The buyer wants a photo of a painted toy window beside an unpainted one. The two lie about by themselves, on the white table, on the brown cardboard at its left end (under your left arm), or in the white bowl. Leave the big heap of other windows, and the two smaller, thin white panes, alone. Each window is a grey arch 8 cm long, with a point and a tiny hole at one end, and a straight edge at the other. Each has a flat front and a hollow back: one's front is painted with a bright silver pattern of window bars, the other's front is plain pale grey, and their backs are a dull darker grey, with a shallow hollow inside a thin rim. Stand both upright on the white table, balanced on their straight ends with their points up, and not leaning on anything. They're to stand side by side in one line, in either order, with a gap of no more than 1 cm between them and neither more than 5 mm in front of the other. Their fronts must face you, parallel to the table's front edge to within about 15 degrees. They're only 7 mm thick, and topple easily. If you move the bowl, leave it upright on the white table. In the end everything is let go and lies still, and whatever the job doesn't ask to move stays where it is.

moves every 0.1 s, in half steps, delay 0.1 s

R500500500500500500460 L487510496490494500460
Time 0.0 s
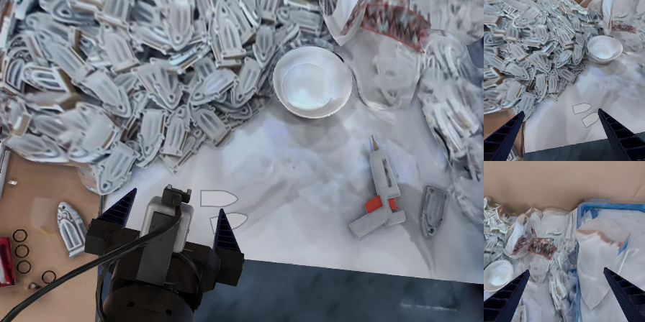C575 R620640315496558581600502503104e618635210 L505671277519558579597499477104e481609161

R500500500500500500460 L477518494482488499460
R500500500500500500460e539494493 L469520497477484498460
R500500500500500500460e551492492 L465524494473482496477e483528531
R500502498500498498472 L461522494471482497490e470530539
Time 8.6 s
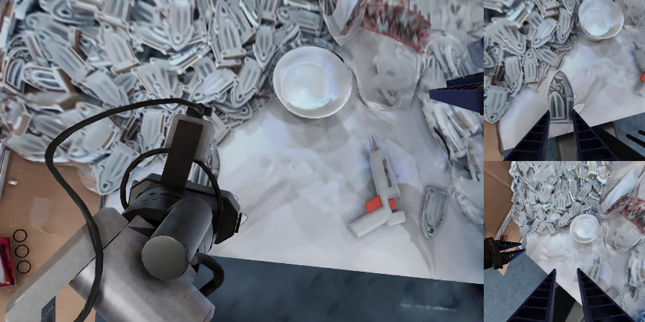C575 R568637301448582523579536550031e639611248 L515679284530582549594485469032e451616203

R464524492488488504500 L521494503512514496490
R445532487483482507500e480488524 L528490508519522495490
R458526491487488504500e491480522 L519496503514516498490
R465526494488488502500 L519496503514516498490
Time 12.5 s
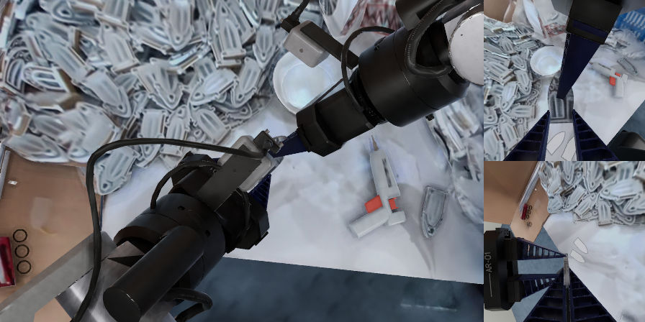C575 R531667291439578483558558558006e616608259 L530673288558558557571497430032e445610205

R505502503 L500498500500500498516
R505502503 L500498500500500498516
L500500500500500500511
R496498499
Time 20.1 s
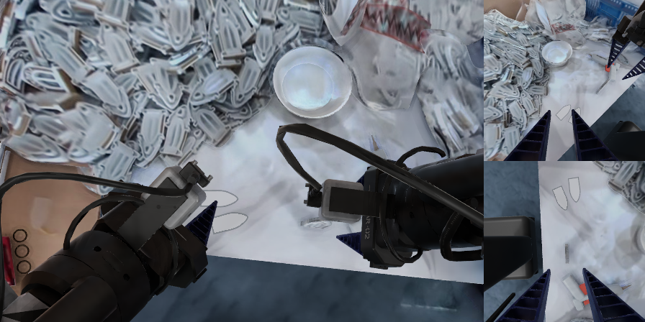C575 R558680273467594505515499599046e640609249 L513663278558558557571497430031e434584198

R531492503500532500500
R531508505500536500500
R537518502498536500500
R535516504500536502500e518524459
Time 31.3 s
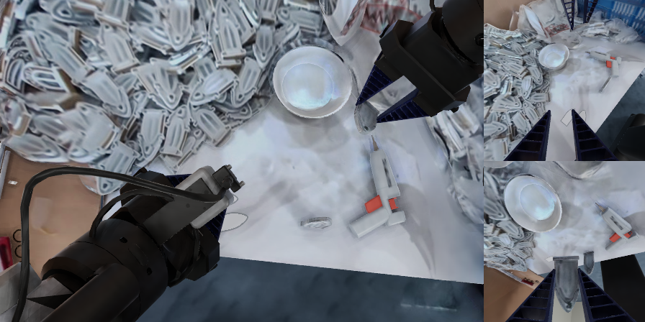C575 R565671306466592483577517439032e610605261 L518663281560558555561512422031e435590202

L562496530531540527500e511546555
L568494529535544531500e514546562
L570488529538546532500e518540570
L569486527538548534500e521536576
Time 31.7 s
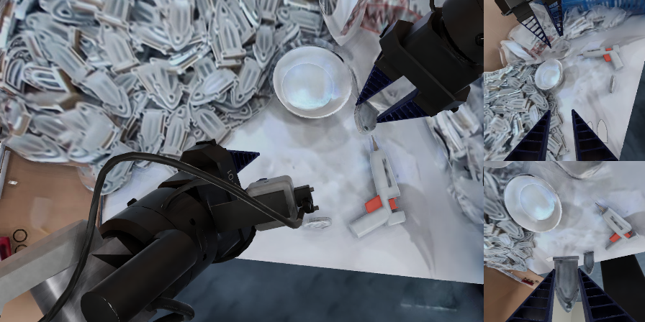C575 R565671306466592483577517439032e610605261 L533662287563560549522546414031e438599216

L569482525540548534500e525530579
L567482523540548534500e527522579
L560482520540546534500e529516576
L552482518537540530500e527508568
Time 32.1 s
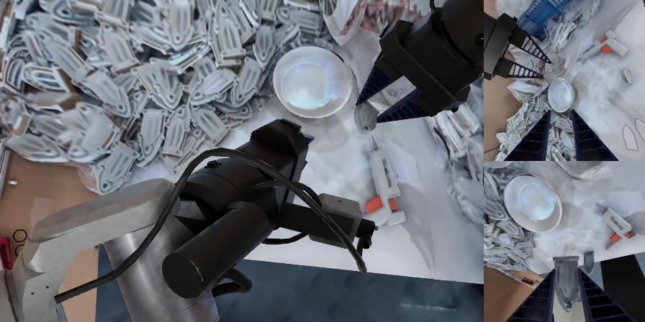C575 R565671306466592483577517439032e610605261 L544660291564563544483568429031e442604229

L543482515533536527500e526502561
L533484513528530524500e523500551
L524488510521520517500e518498538
L515492508512512510500e512500522
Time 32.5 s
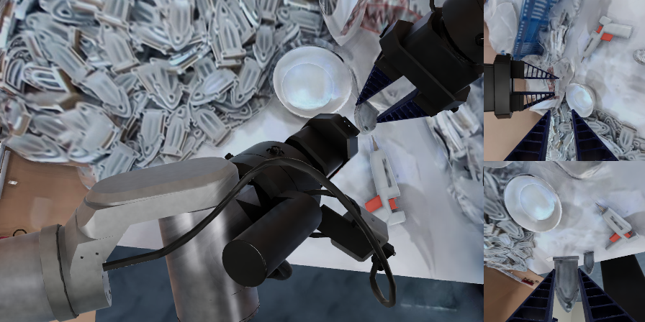C575 R565671306466592483577517439032e610605261 L552657293562566543454575453031e447605241

L507496505505504503500e506500509
L501498504
hold
L501498504
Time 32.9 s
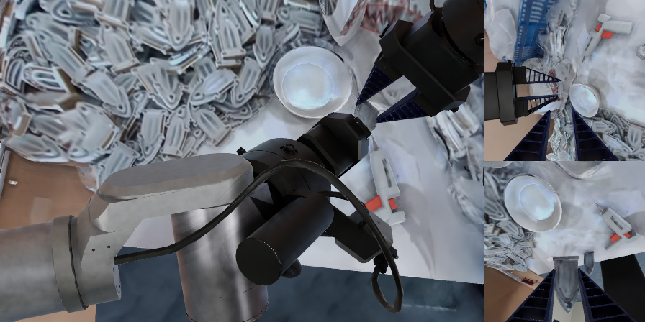C575 R565671306466592483577517439032e610605261 L554656294562566542450575457031e448604243

L501498504
hold
hold
hold
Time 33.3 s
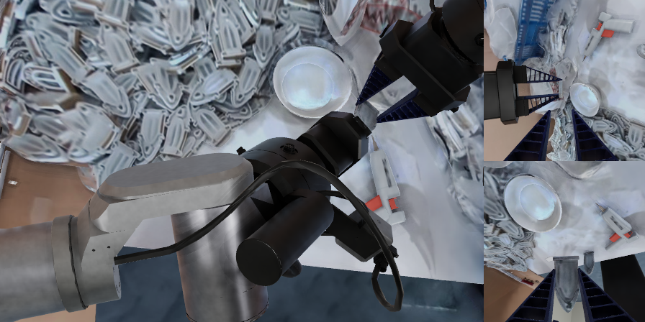C575 R565671306466592483577517439032e610605261 L553656294562566543450575457031e449605243

L511510508
L521522515
L523528516
L521524517e520496535
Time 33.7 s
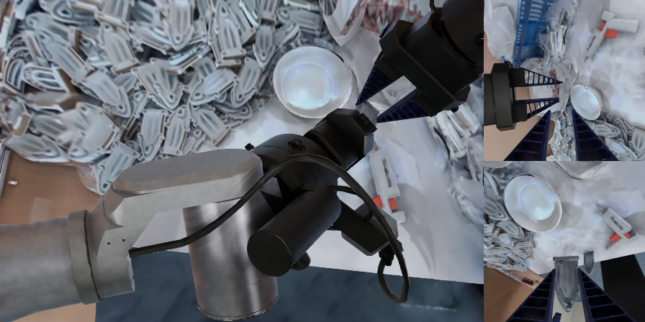C575 R565671306466592483577517439032e610605261 L557660297562566543450575457031e452607245

L519520515e516488538
L514516512
L509510505
L507506505
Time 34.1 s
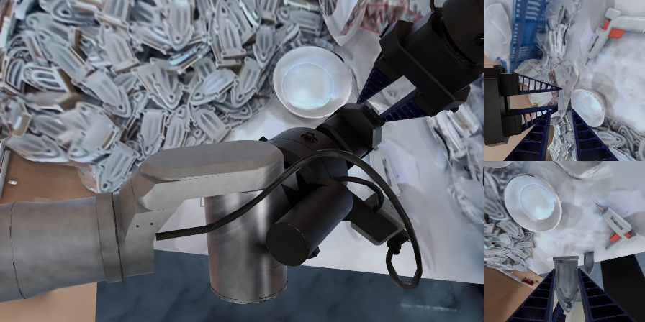C575 R565671306466592483577517439032e610605261 L560663299562566543450575457031e455607250

L507508507e507494517
L507508505e507492517
L505508505
L507506505
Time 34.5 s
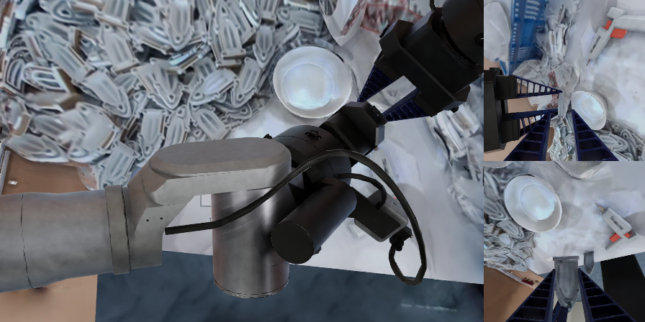C575 R565671306466592483577517439032e610605261 L561665300562566543450575457031e456607252

L507506505
L507506505
L505504503
hold
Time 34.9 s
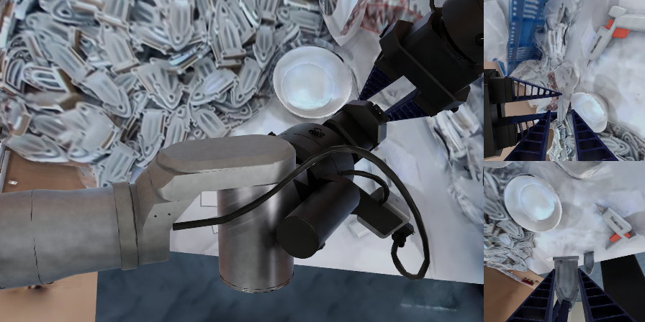C575 R565671306466592483577517439032e610605261 L563666301562566543450575457031e457607252

hold
hold
hold
L502498500500502502482
L502498502500502502482
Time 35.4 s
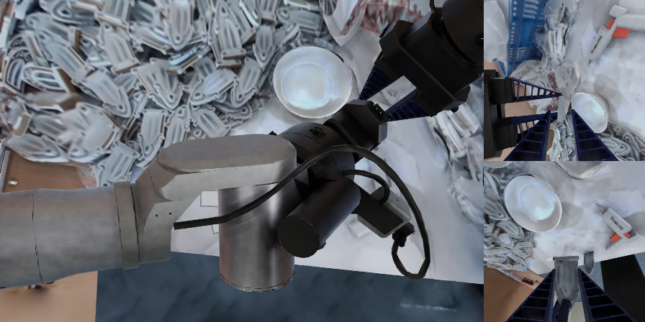C575 R565671306466592483577517439032e610605261 L563666301562566543450575457027e458607252

L500498502500500500478
L500500500500500500486
L502498500500500500495
L500496500500500500495
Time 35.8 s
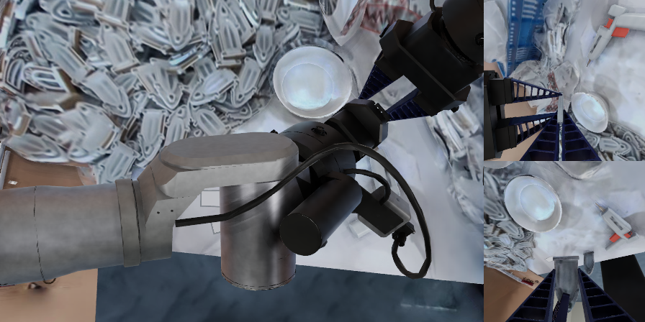C575 R565671306466592483577517439032e610605261 L563666301561566543449575457006e458607253

L500496500500500500495
R500500500500500500516
R502500500500500498516
R502500500500500498511
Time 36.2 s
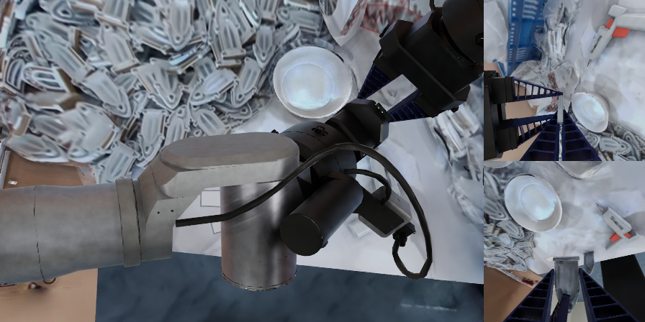C575 R565671306466592483577517439045e610605261 L563665301562566543449575457006e458607253

hold
hold
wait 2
R502496500
R504490501
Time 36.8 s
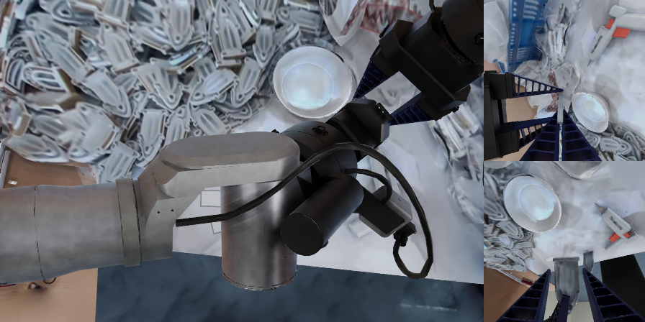C575 R565671306466592482577517439046e610605262 L563665301561566543449575457006e458607253

R507482505e528484508 L492508489490494502495
R510476509e534480511 L485516480480486503495
R520478509 L480518475476482504495
R511474508 L481520469472482505495
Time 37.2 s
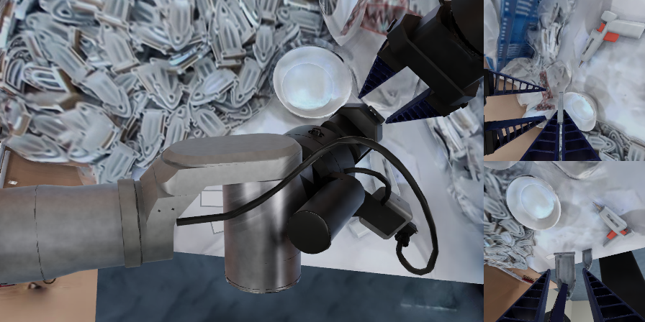C575 R566667306466592482577516439046e614602263 L560668298557572540451569446006e458607253

R516470510 L478520467470482505495
R520468509e532478509 L479518471472480505495
R526470508e540476508 L479520471472480505495
R534478509 L481522469470480505495
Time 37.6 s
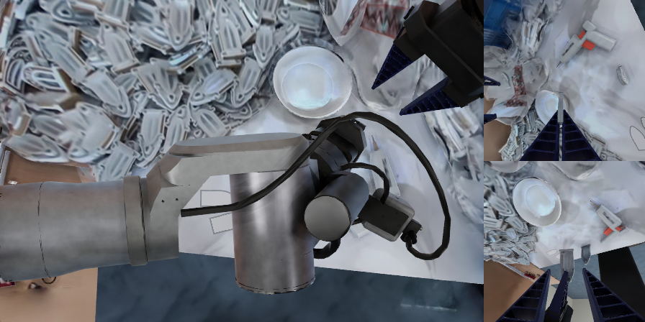C575 R570660308466592482577517439046e618599264 L554674290548583529460550424006e459607254

R527480506 L477520471471480507495
R525480506 L477520471470480505495
R523482506 L477522473472480505495
R521484507e531478503 L477522471473480507495
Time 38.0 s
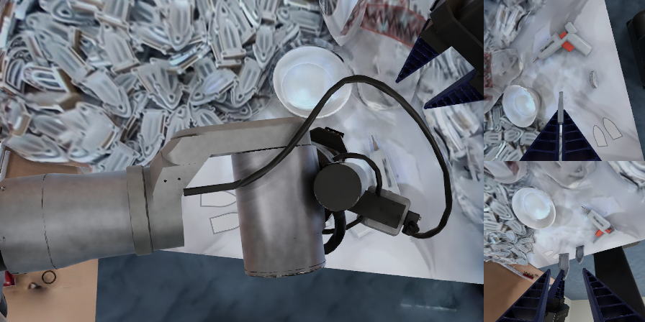C575 R575657308467593482577516439046e622596265 L550677284541589518469532410006e460607255

R517486505e531476503 L477522469471480507495
R521492505 L477522471470480505495
R508496501 L480526477474482504495
R504498501 L485528480480484503495
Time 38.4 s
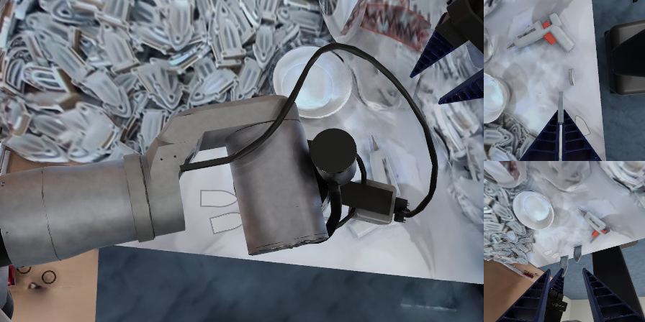C575 R578655309466593482577516439046e626593266 L544683277535594502484508402006e460608255

L487524482484488503495
Re514484502 L492516487488492502495
Re517482503 L499514496
R509502503 L502516500
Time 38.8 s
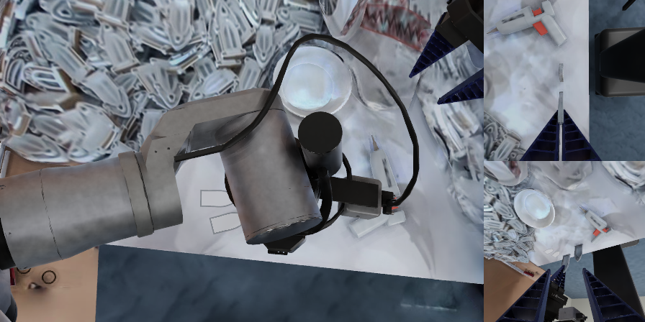C575 R578655309466592482577517439046e627592266 L543686275534594497490500401006e461609254

L502516498
L502514498
L502514498
Re512484502 L502514498
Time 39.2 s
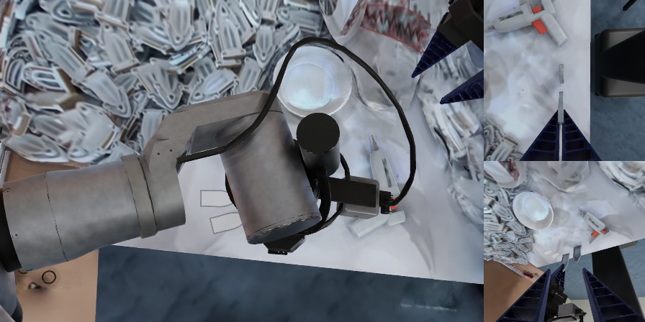C575 R578655309466592482578516439046e627591266 L543689275534594497490500400006e462610254

Re512482502 L502514498
R506500501 L502510498
L500506498
L502504498
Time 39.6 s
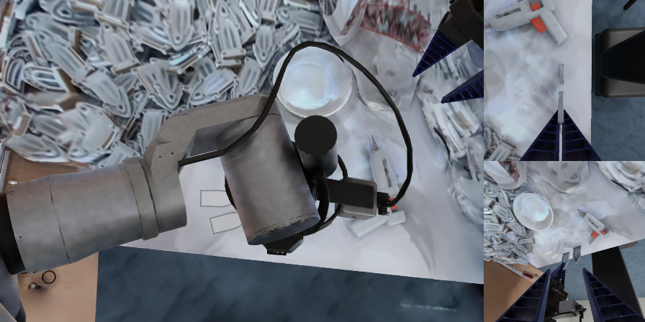C575 R579655309467593483578516439046e628589266 L543691275534594497490500400006e462611253

hold
hold
hold
hold
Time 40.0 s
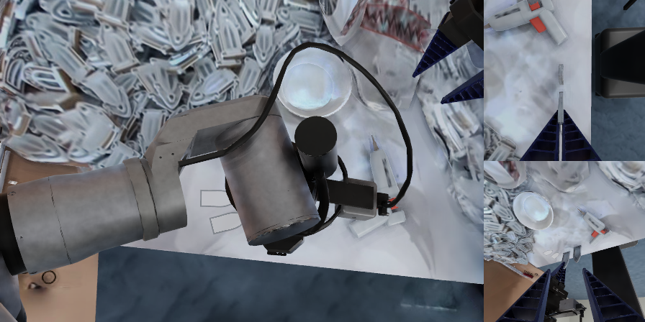C575 R578655309466593482577517439046e629589266 L543691275534594497490500400006e462611253

hold
hold
L504500499
L508500499
L510500498
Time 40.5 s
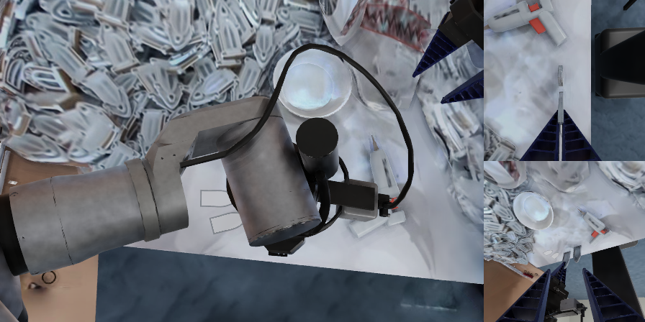C575 R578655309466593482577517439046e629589266 L544691274534594496490500401006e463612253

L510500498
L506502499
L500504502
L498504502
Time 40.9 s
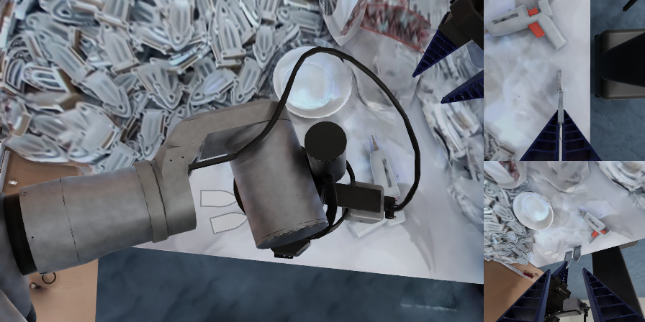C575 R578655309466593482577517439046e629589266 L545692274534594496490500401006e464612253

L500506500
L500506500
L500506500
L500504500
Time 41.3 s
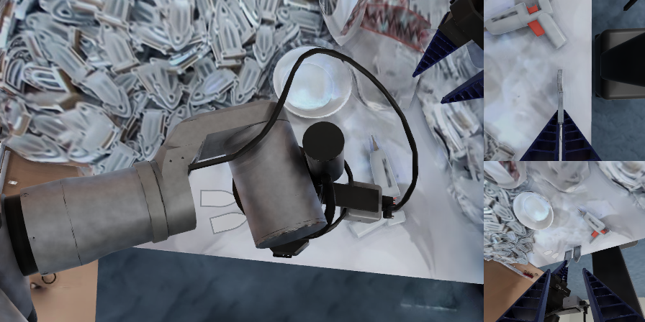C575 R578655309466593482577517439046e629589266 L545693274534594497490500401006e464613253

L500504500
L500504500
L500506500
L500506500
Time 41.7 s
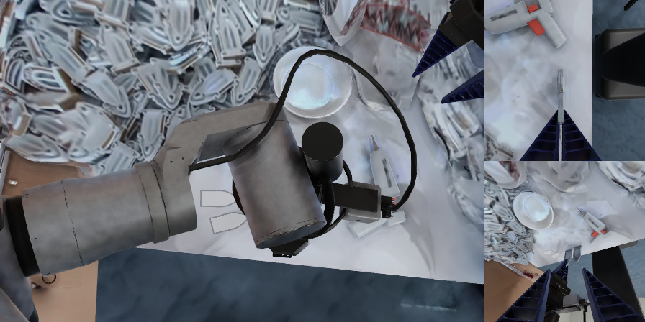C575 R578655309466593482577517439046e629589266 L545694274534594497490500401006e464613253

L500504500
L500504500
L500506500
L500506498
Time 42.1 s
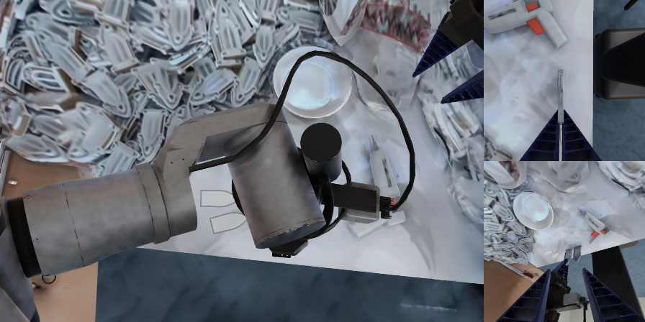C575 R578655309466593482577517439046e629589266 L545695274534594497490500401006e464613253

L500500500
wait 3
L500500500500500500525
L500500500500500500525
L500500500500500500518
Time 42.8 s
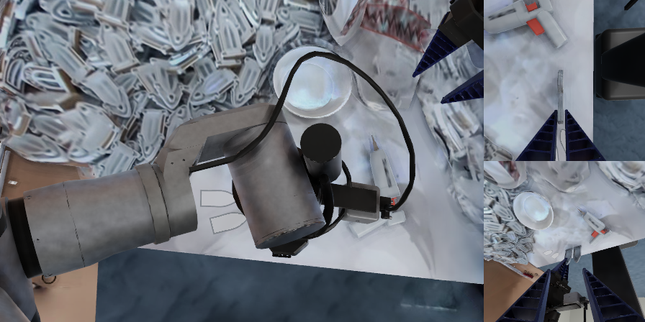C575 R578655309466593482577517439046e629589266 L545695274534594497490500401028e465613253

hold
hold
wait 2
L498484500
L494468501
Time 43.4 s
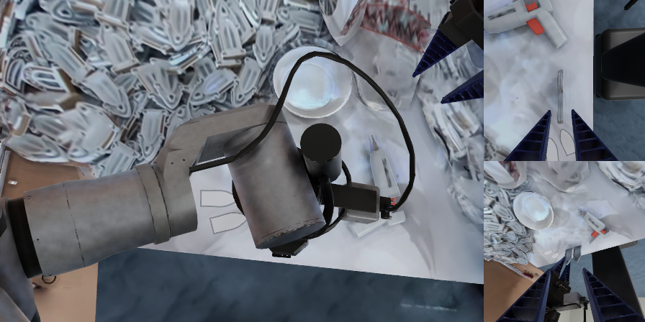C575 R578655309466593482577517439046e629589266 L545694274534594496490500401030e464613253

L491444506
L487428504
L481422507
L475424508
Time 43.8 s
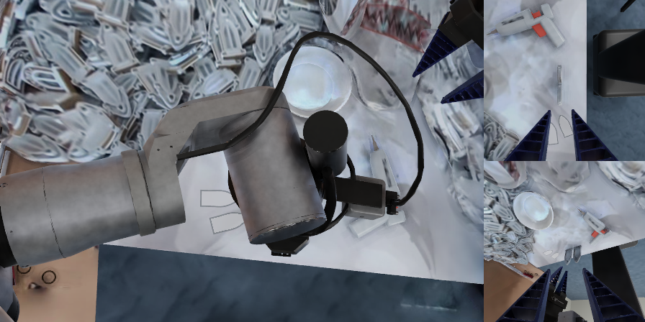C575 R578655309466593482577517439046e629589266 L542683274534594496490499401030e460608255

L479442508
L485458507
L490478502
L498492502
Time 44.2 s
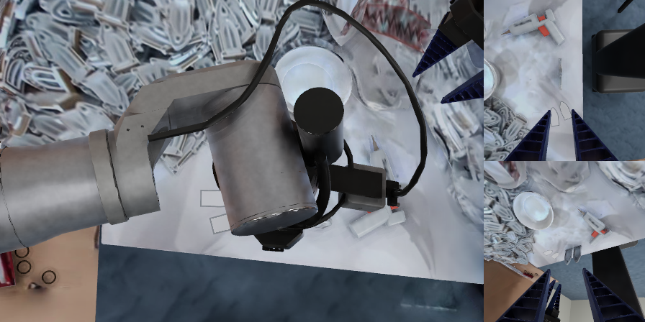C575 R578655309466593482577517439046e629589266 L538672275534594497490500401030e456602256

hold
hold
hold
hold
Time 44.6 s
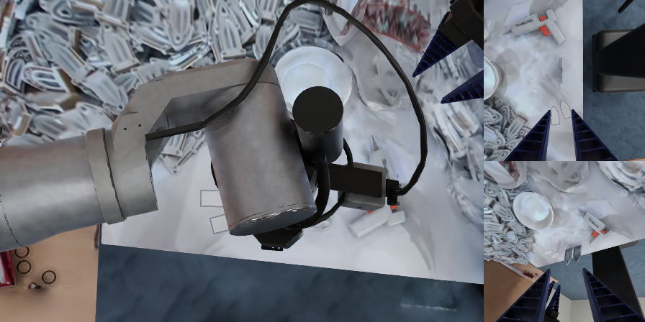C575 R578655309466593482577517439046e629589266 L538672275534594496490500401030e455601256

hold
hold
hold
hold
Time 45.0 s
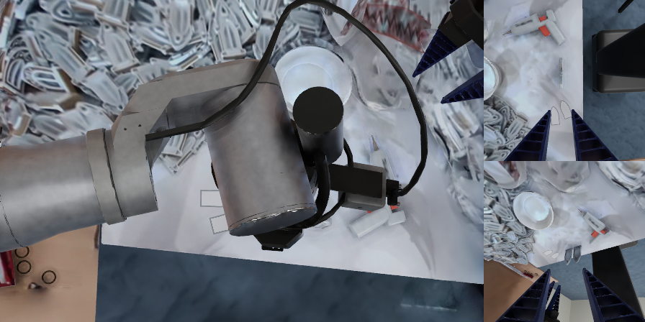C575 R578655309466593482577517439046e629589266 L538672275534594497490500401030e455601256

hold
hold
hold
hold
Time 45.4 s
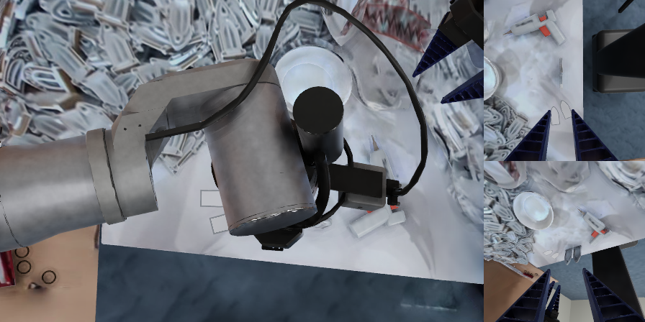C575 R578655309466593482577517439046e629589266 L538672275534594497490500401030e455601256

done
